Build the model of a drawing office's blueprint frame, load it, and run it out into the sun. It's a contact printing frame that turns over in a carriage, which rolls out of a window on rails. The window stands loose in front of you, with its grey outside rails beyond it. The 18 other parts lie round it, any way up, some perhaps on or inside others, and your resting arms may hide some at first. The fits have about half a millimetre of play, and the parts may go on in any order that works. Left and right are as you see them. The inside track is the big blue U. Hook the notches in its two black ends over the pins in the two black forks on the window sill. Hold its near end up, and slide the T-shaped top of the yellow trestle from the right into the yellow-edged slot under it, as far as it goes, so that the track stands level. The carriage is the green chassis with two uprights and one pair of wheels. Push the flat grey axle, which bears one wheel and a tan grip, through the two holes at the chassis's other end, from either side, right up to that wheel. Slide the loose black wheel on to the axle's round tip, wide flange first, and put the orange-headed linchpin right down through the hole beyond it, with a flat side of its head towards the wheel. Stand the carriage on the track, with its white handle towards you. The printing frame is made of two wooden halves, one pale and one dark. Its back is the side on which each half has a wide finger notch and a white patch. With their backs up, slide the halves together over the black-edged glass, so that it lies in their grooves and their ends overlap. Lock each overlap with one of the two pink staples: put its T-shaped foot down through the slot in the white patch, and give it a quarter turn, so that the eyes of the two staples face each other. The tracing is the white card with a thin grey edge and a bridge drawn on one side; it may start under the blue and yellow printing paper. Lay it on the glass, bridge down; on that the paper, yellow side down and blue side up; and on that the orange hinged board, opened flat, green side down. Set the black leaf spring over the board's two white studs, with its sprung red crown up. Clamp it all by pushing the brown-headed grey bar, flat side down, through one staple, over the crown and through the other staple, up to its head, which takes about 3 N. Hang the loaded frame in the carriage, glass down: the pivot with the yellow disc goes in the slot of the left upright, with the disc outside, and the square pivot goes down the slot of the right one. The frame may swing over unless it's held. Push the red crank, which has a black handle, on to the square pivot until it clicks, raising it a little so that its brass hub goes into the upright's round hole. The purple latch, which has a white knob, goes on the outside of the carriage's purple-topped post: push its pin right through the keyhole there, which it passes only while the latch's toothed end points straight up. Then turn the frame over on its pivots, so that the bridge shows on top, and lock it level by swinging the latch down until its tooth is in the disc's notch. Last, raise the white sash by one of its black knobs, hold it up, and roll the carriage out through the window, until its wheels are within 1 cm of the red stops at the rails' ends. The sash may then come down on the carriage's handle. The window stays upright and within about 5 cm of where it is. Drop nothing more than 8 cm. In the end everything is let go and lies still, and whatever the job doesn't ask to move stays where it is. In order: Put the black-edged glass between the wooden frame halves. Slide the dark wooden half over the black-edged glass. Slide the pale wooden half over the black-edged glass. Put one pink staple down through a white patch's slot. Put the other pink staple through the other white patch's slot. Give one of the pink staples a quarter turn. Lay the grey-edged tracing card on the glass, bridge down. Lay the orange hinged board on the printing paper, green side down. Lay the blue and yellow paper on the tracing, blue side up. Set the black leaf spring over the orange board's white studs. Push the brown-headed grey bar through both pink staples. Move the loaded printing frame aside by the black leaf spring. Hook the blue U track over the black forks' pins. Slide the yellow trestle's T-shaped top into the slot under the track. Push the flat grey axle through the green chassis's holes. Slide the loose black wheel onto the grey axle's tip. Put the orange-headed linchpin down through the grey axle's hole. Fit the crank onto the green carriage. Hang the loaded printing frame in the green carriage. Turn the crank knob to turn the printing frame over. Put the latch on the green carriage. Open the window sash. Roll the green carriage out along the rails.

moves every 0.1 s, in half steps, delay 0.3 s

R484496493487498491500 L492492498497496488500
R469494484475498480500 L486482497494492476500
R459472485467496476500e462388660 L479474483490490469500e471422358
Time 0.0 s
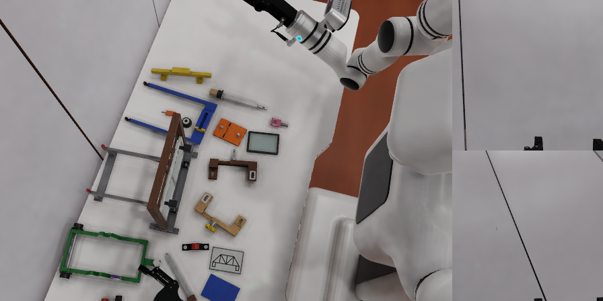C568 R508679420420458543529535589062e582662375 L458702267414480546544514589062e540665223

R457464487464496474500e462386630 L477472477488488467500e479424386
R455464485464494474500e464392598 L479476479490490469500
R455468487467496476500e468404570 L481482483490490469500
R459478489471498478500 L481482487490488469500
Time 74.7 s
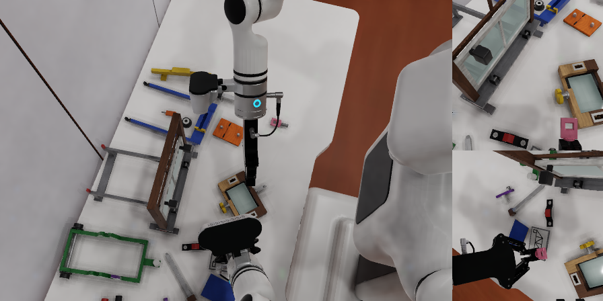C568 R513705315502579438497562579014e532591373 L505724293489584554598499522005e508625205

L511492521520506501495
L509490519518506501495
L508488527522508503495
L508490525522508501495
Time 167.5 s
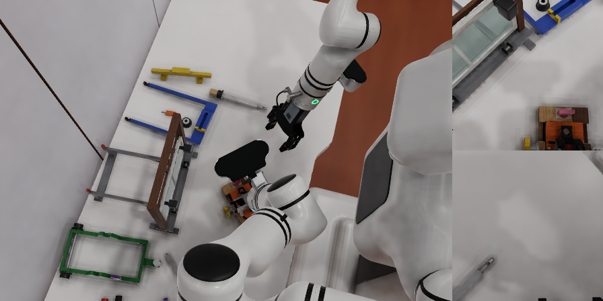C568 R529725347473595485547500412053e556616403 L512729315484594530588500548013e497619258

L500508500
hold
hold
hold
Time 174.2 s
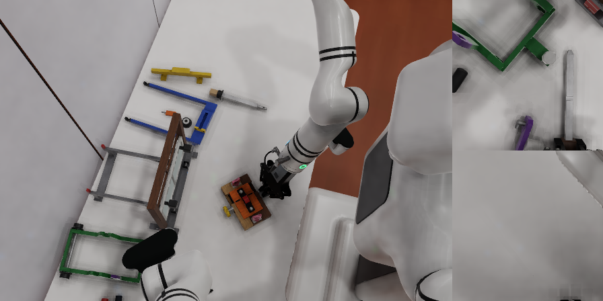C568 R522736319469594484547500412006e543634379 L484737262501600498586500552016e494609235

hold
L507498490
L511494481
L517476479
L517460485
L534468504
L551482515502502502490
L565490526502508500490
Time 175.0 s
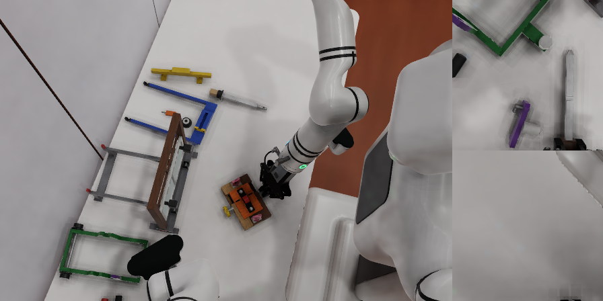C568 R522736319469594484547500412006e543634379 L489733258502600497586499552016e494606234

L562492528502508502490
L566492528502506502490e499506516
L568494526502508500490e499516510
L547496515
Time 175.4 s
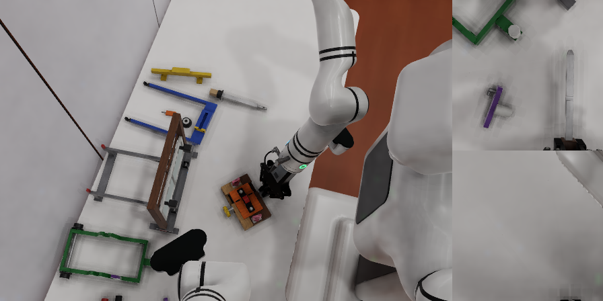C568 R522736319469594484547500412006e543634379 L500731262501600498585500553016e494602237

L549496515
L559494522500504500490
L572496527502508500490
L549498515
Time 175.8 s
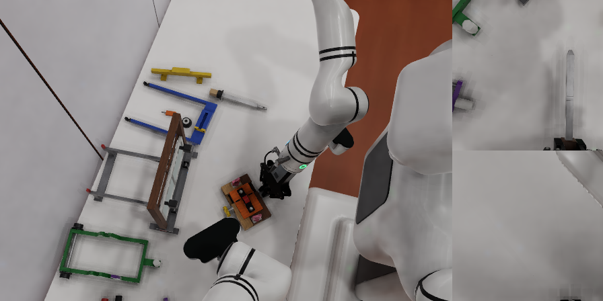C568 R522736319469594484547500412006e543634379 L511729266500600498586501551016e494604240

L545498515
L543496515
L549496517
L537496512502504500490
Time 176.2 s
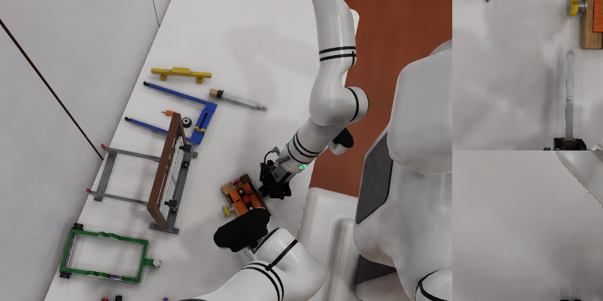C568 R522736319469594484547500412006e543634379 L522729269500600499587501549016e494609244

L531498512
L522498507
L513504511
L505508512
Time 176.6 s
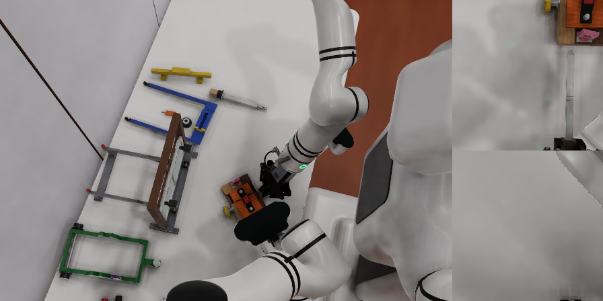C568 R522736319469594484547500412006e543634379 L530728272500600500588500548016e495613248

L503508512
L503508510
L503508512
L503508512
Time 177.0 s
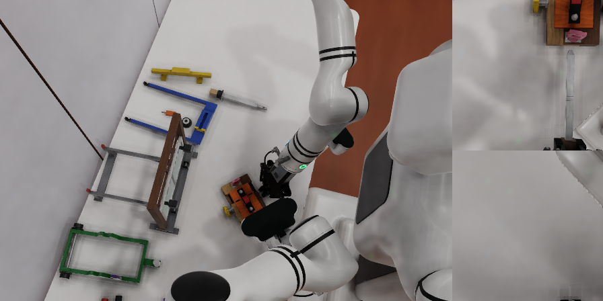C568 R522736319469594484547500412006e543634379 L532729274500600500588500548016e495616251

L503504508
L502500504
hold
hold
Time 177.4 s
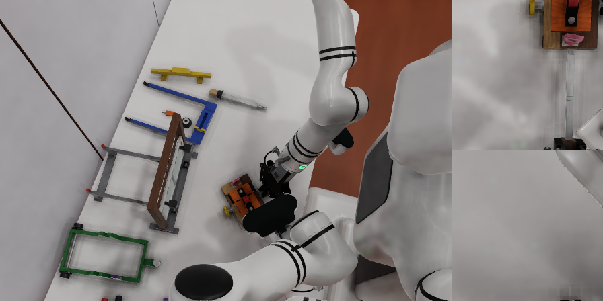C568 R522736319469594484547500412006e543634379 L533731276500600500588500548016e496617252

L495500510
L491500515
L493500514
L495500510
L495500512
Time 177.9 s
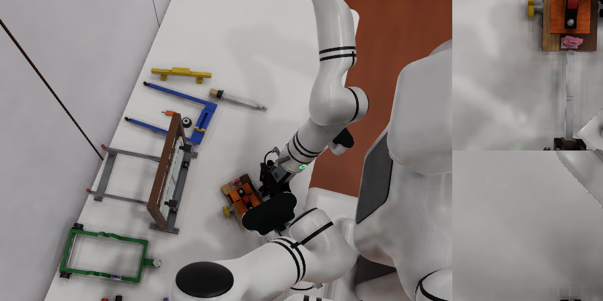C568 R522736319469594484547500412006e543634379 L532731277500600500588500548016e496617253

L497498510
L497498510
L495500512
L495500512
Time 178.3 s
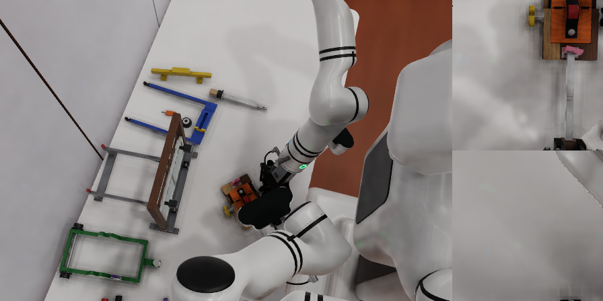C568 R522736319469594484547500412006e543634379 L530731279500600500588500548016e496616254

L497500510
L498500508
L500500504
hold
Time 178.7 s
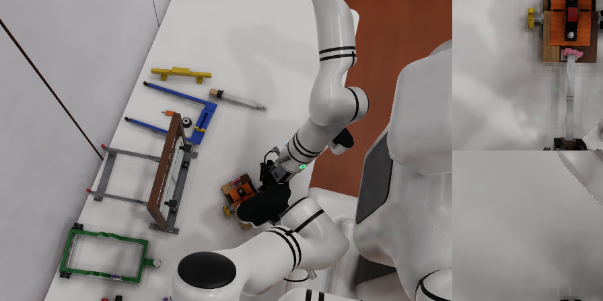C568 R522736319469594484547500412006e543634379 L530731280500600500588500548016e496615255

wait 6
L491500513
L484500525
L480500535
R504498492 L479498541
R507498488 L481498541
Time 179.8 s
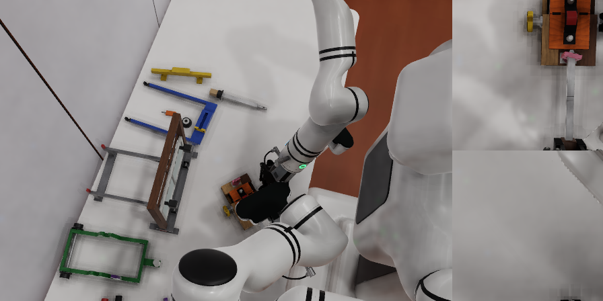C568 R521736320469594485546501411006e543634379 L529731281501600499588500548017e496615257

R511498483 L484498539
R513498479494496496495 L481496543
R513498477494496496495 L479496549506502502490
R513500481494498498494 L483498543
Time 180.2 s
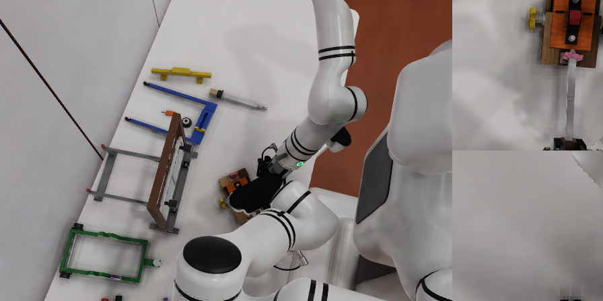C568 R520736322468594487545504411006e543634379 L527731284501600497588501548017e497614260

R500502502 L495502516
L495500516
L498500508
L500500506
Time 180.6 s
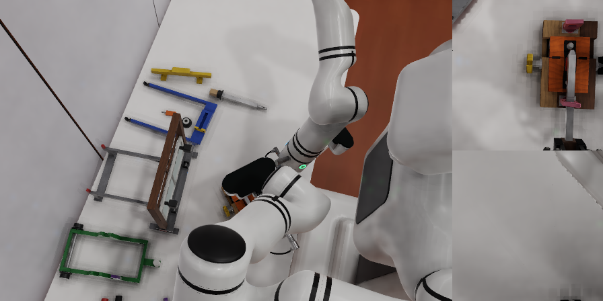C568 R522736319470594483547500412006e543634379 L523731293499600500588501547017e498613262

L498500508
L497500510
L497500510
L495500510
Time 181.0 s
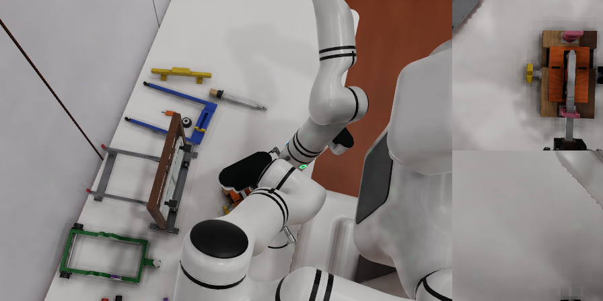C568 R522736319469594484547500412006e543634380 L522731295499600500588501547017e498613263

L498502504
L502502498
L504500496
L502500496
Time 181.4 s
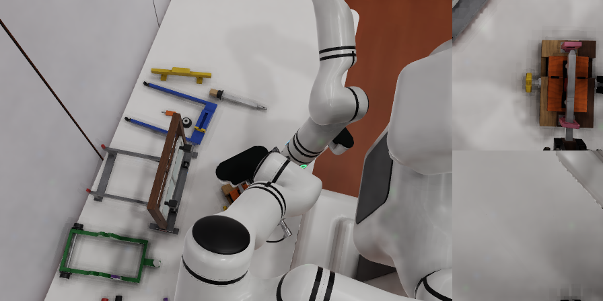C568 R522736319469594484547500412006e543634379 L521731298499600500588501547017e499613264

L502500494
L502500494
L502500496
L502500496
L502500496
L502502496
L502502496
L502500496
L502500496
L502500496
L500502500498498496490
L498502506
L498502508500496496490
L497502510
L495502510
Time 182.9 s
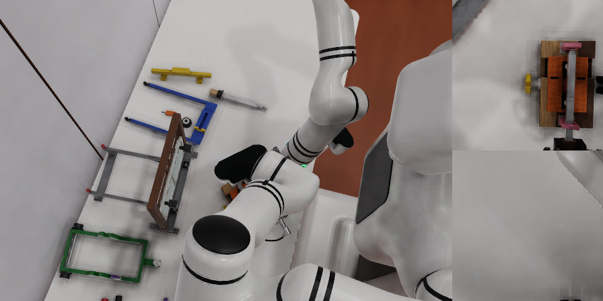C568 R522736319469594484547500412006e543634379 L520731298501600500588499548016e499613264

L498500506
L498500504
L498500504
L498500504
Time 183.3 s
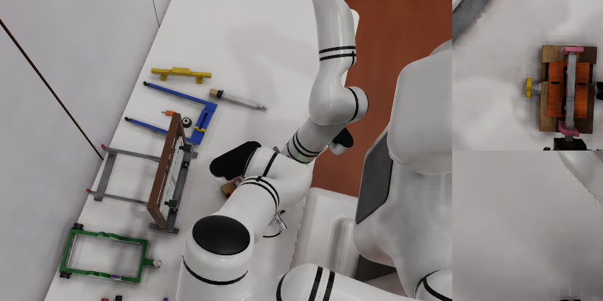C568 R522736319469594484547500412006e543634379 L520731299502600499588498548016e499613264

L498500504
L500500504
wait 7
L498500506
L495502510
L493502514
L493502516504502500490
L493502514
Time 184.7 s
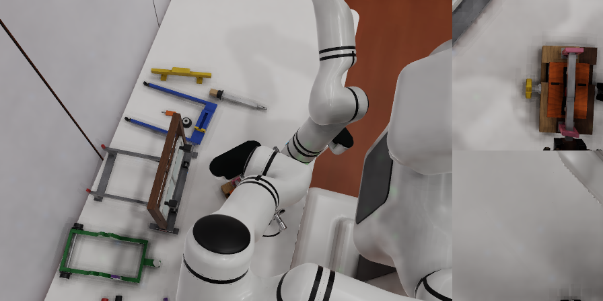C568 R522736319469594484547500412006e543634379 L520731300502600499588499548016e499613264

L493502514
L493502514
L493502512
L495502512
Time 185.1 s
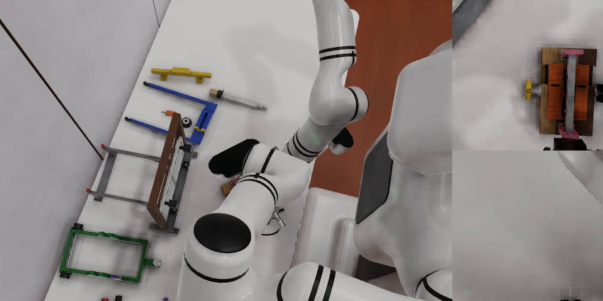C568 R522736319469594484547500412006e543634379 L520731300502600499588498547016e499614265

L495502514
L493502514
L493502512
L495502512
L495502512
L493502512
L493502512
L495502512
R502500498 L493502514
R502500496 L493502516
R502500496 L493502516
R502500494 L491502517
R502500494 L491502517
R502500494 L493502516
R502500494 L493502516
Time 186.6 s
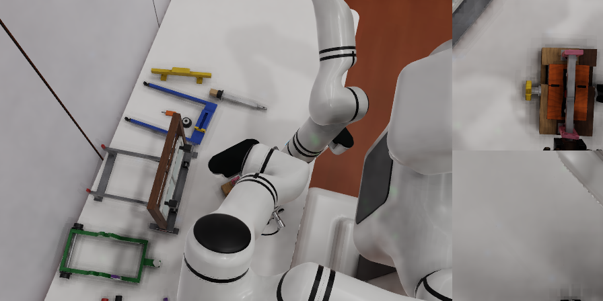C568 R522736319469594484547501411006e543634379 L519731300503600499588498547016e499614265

R502500494 L493502516
R502500494 L493502516
R502500494 L493502516
R502500494 L493502516
R502500494 L493502516
R502500494 L493502516
R502500494 L493502516
R502500494 L493502516
R502500494 L493502516
R502500494 L493502516
R502500494 L493502516
R502500494 L493502516
R502500494 L493500516
R502500494 L493500516
R502500494 L493498516506498502490
R502500494 L493498516506498502490
R502500494 L493498516
R502500494 L493498516
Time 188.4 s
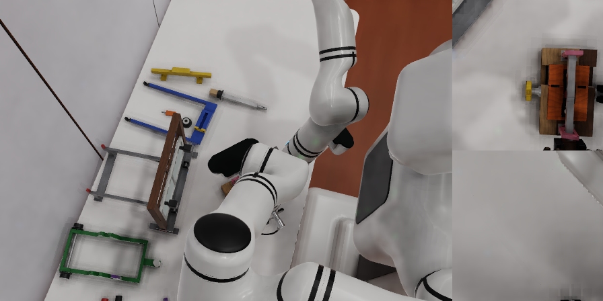C568 R522736319469594485547501411006e543634379 L519731300503600499588498548016e499614265

R504500494 L493498516
R504500494 L493498514
R504500494 L493498514
R504500492 L493498514
R504500492 L498500508
R504500494 L498500506
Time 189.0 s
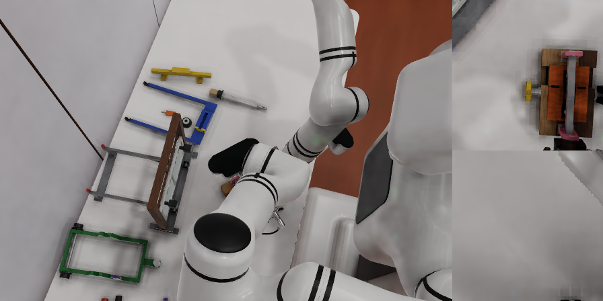C568 R522736319469594485546501411006e543634379 L519731301502600500588498548016e499614265

R504500494 L496500506
R504500494 L498500506
R504500494 L498500506
R504500494 L498500506
R504500494 L498500506
R504500494 L498500506
R504500494 L498500506
R502500492 L498500506
R502500496500500500514 L498500504502500500514
R500500500500500500509 L500500500500500500509
R509490521500504500506 L500494500500500500506
R513480551502508498500 L502486494
R502480560506522492500 L504482492
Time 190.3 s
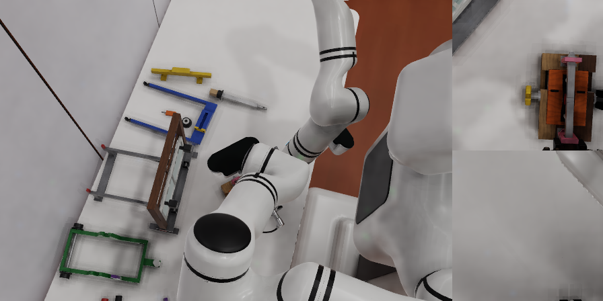C568 R522736318469594483547500412015e543634380 L518731303501600501588498548025e499613265

R490482558509534489500 L503482490
R489480543505536488500 L503484490
R491482548505536488500 L501484490
R489482547505536488500 L498486496
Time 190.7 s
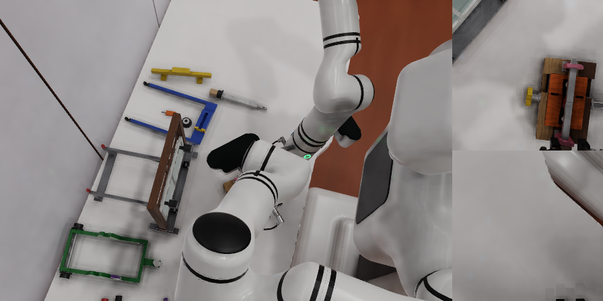C568 R525732324473595487535497406015e543631384 L518727303501600502588498548025e499611265

R491482548503536486500e491464511 L496490502
R491482548503536486500e493462514 L493492510496500502500
R487480545501536488500 L491494511
R489484543501534490500 L495494514498502500500
